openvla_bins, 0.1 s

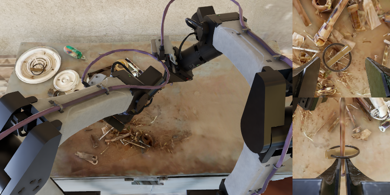R 59 -55 669, -75 37 55, -11 -89 44, 5. L -78 49 700, -39 7 92, 54 -79 29, 67. Camera 692, 0 -44 -90

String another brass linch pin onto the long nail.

128 128 128 128 128 128 0 128 128 128 128 129 128 196
